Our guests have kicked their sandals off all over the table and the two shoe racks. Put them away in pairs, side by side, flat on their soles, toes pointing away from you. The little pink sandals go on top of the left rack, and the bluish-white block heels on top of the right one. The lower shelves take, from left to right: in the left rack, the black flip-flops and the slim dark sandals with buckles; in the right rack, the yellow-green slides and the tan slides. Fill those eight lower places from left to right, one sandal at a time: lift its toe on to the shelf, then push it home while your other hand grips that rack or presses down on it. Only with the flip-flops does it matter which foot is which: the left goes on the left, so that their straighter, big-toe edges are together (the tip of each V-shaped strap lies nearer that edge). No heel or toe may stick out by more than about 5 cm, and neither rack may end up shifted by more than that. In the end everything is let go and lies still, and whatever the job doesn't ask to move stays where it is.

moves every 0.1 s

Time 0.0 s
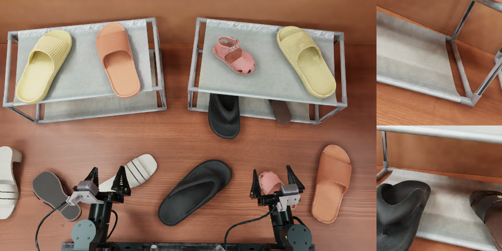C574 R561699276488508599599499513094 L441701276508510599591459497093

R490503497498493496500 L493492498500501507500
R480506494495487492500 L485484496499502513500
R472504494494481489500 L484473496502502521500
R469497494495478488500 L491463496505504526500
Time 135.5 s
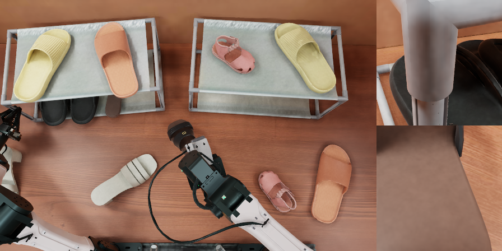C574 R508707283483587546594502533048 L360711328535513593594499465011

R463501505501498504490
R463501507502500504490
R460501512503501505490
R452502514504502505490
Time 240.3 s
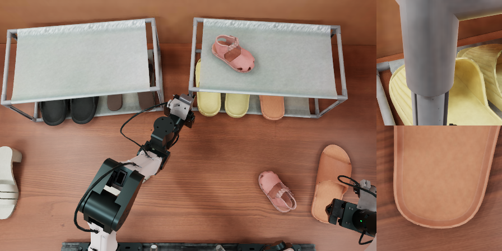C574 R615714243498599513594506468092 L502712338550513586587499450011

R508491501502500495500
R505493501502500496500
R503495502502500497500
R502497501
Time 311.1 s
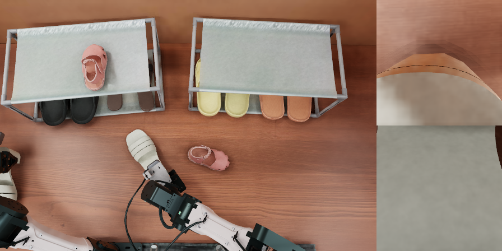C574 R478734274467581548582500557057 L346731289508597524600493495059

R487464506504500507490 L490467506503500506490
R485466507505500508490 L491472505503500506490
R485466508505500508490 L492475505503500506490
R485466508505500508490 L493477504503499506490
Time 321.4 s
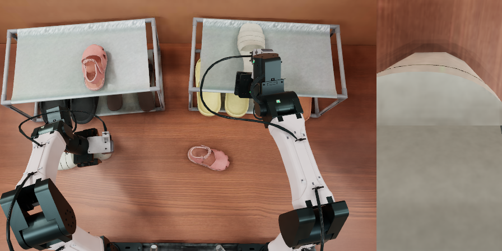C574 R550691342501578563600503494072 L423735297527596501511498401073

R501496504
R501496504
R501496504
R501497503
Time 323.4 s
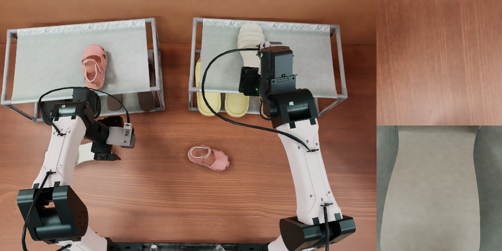C574 R550674337501577564600503494072 L446718299537592488490491401091

L537494504499503493500
R500503500 L545493505499504492500
R500503500 L534494503499503493500
R500503500 L533494503499502493500
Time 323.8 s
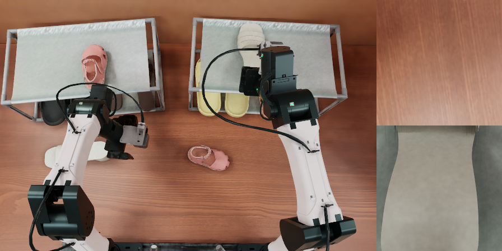C574 R550674337502577564600504493072 L458717299540590485483491402091

R500503501 L537493503499502493500
R500503501 L546492504500503492500
R500503501 L535493503500502493500
R500503501 L534493503500501493500
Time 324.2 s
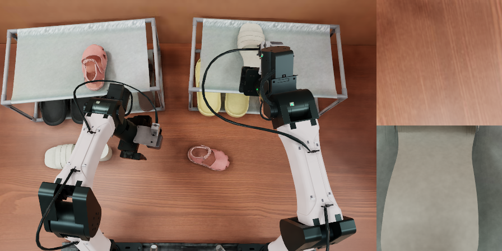C574 R550674337502577564600504493072 L469716298543588482478491403091

R500503501 L538493504501502493500
R500503501 L545493505501503492500
R500503501 L535493503500502493500
R500502501 L532494503499502493500
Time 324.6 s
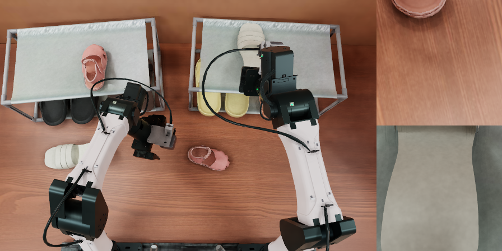C574 R550674337502577564600504493072 L480715298547586481473493404091

R500502501 L532494503500502493500
R500502501 L534494503500502493500
R500502501 L532493502500502493500
R500502501 L526493503500501494500
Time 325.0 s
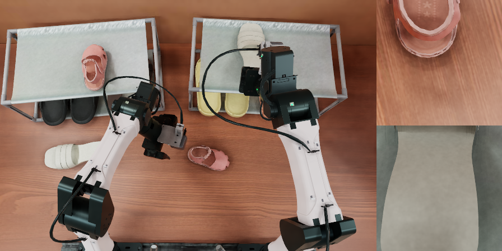C574 R550674337502577564600504493072 L488714298549585480469495405091

L522494503500500495500
R500502501 L519495503499500495500
L517495502499500496500
L515496502499500496500
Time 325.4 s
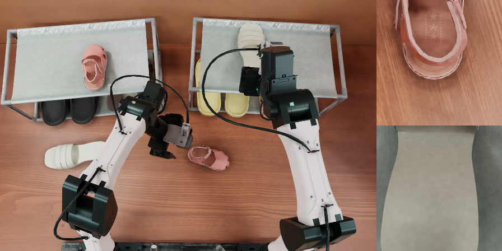C574 R550674337502577564600504493072 L493713299551584479468496405091

L515496502500501496500
L515496503500501496500
L515496503500501496500
L512496502500500496500
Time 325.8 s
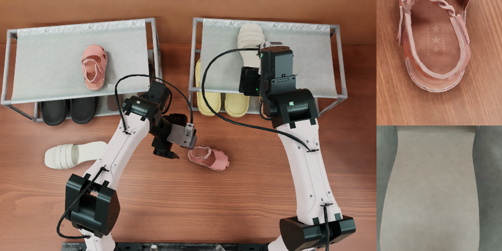C574 R550674337502577564600504493072 L496713299551583479467497406091

L509496502500500496500
L506496502499500497500
L506496501499500497500
L506496501
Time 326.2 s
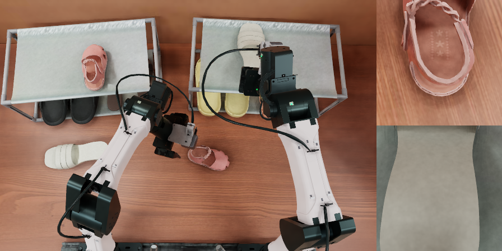C574 R550674337502577564600504493072 L496713299552583479467497406091

L505497501
L504497500
L503498500
L502499500
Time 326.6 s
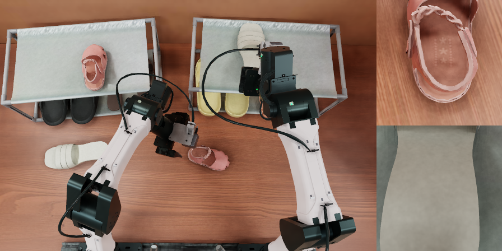C574 R550674337502577564600504493072 L498712299554581479466498406091

hold
hold
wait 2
L506514497500499500500
L512527493
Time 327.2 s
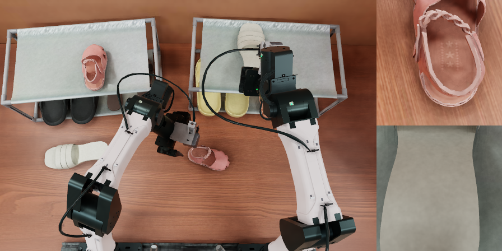C574 R550674337502577564600504493072 L499714300555581481467500406091

L512534486498498501500
L510538483496497502500
L510539485496497502500
L508537486496497502500
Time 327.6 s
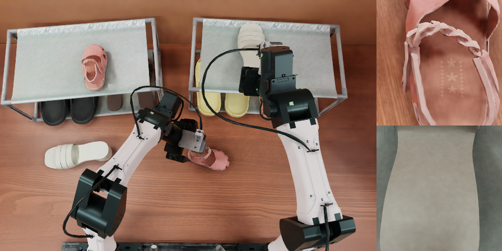C574 R550674337502577564600504493072 L505724297556581482467502405091

L505535487496497503500
L503532488496497503500
L501527490497497503500
L500525491497498503500
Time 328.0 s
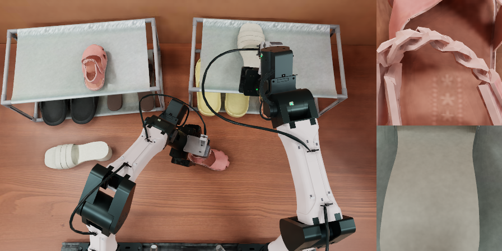C574 R550674337502577564600504493072 L508733296557580482469500405091

L499522492497498503500
L498520493498498503500
L497518493498498503500
L496516493498499503500
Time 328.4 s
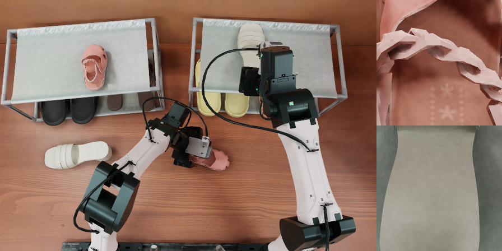C574 R550674337502577564600504493072 L509736295557580482471499404091

L496515493498499503500
L496514493499499503500
L495512494499499503500
L494510494499500503500
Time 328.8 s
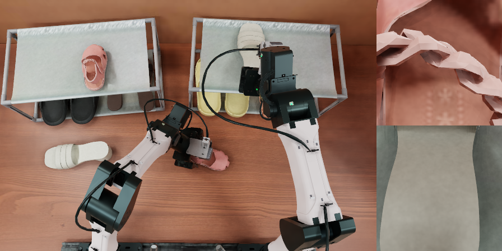C574 R550674337502577564600504493072 L510738295557580482471499404091

L494509495499500503500
L494509495499500503500
L494509495499500503500
L495507496
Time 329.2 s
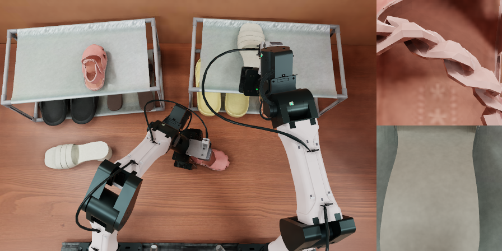C574 R550674337502577564600504493072 L509739294556581481471498404091

L496503498500500502460
L498498499500500501460
L499497500500500500472
L499497500500500500485
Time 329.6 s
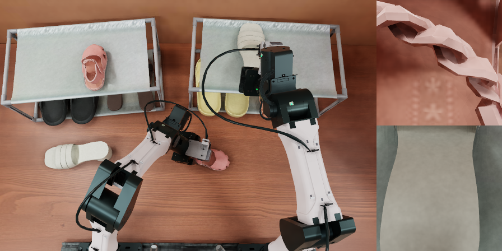C574 R550674337502577564600504493072 L509740294555581481471497404054

L499492500500500500487
L499487500500500500488
L500479501501500500488
L501472502
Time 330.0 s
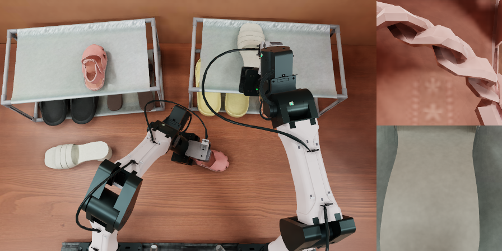C574 R550674337502577564600504493072 L508740292554582479471494404053

L502463504503500499490
L503455508505500497490
L506457512507500496490
L508463513508500495490
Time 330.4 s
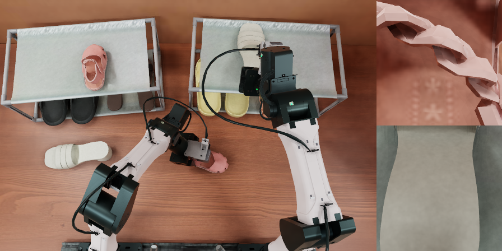C574 R550674337502577564600504493072 L507735291552582477471491405053

L507472511507500495490
L505476509506500496490
L505476508506500496490
L505476508505500496490
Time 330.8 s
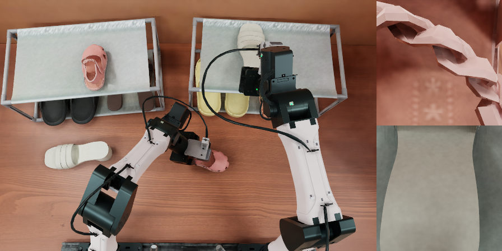C574 R550674337502577564600504493072 L507733292553582478471493404053

L505478507505500497490
L504486506503500497490
L502494502
hold
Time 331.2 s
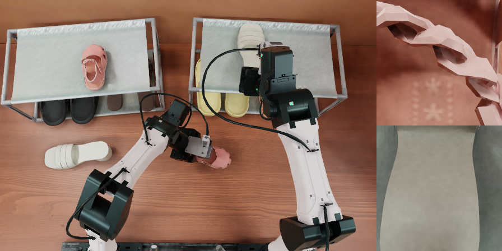C574 R550674337502577564600504493072 L508728294555582482471498404053

hold
hold
hold
hold
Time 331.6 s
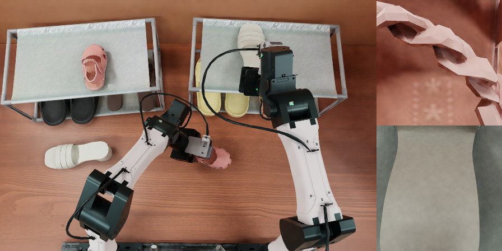C574 R550674337502577564600504493072 L508728293555581481471497404053

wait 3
L494497502500497500490
L489493504501495500490
L475480509502487498490
L459468514503480497490
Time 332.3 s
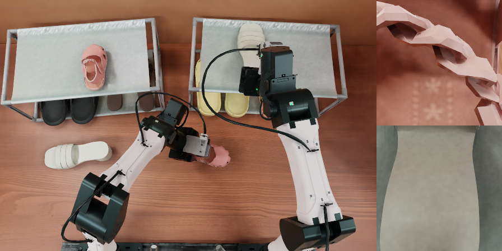C574 R550674337502577564600504493072 L505724295557581486477499403053

L456467515502478497490
L463474512501481497490
L470483507499484498490
L471488505498485498490
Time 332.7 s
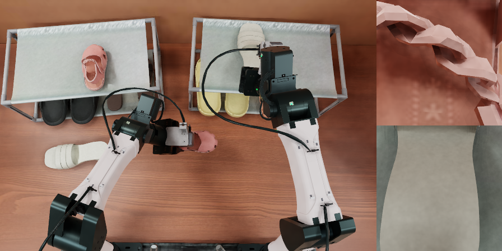C574 R550674337502577564600504493072 L494713301562578501496504400053

L470486506499484498490
L469484506500484498490
L470483507500484498490
L470484507500485498490
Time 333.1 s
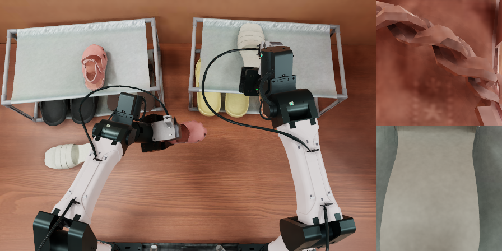C574 R550674337502577564600504493072 L485705304563576513512506401053

L470486506499485498490
L470486506499484497490
L470485505499484497490
L470485505499484497490
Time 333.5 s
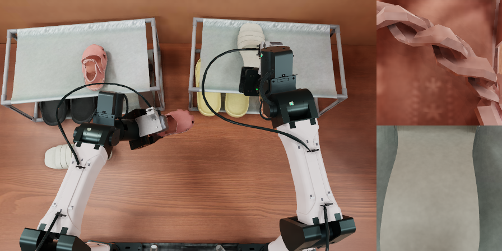C574 R550674337502577564600504493072 L476698307563574524527508404053

L470485506499484497490
L470485506500484497490
L470483507500484497490
L470481508501484497490
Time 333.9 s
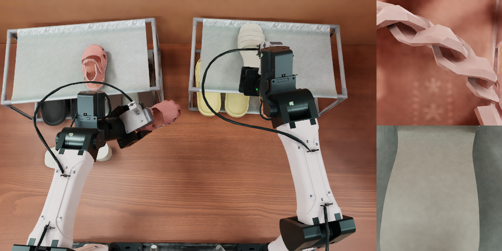C574 R550674337502577564600504493072 L467692310561572535542508410053

L469481510501484497490
L469479511502483497490
L468477512502483498490
L468476512502483498490
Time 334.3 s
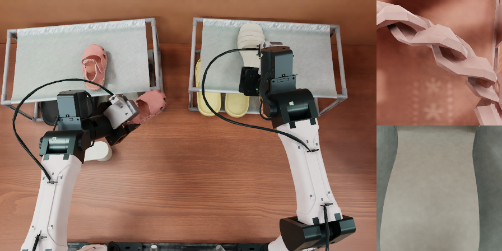C574 R550674337502577564600504493072 L459686313557569545556507417053

L466477513503482498490
L465480512502482498490
L464481513502481499490
L463480515502481499490
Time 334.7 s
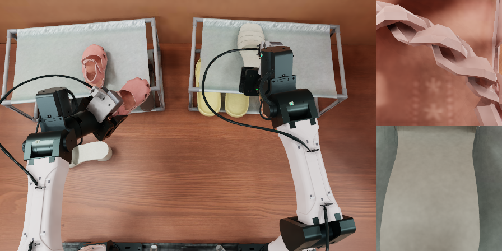C574 R550674337502577564600504493072 L450679316552566554568506427053

L462480515502481499490
L461481515502481499490
L461484515501480499490
L461487516501480499490
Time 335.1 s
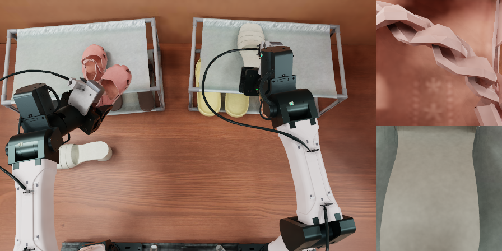C574 R550674337502577564600504493072 L441672320544563564580506440053

L460491518500479499490
L458494519498479499490
L457499520497479498490
L456503521496478498490
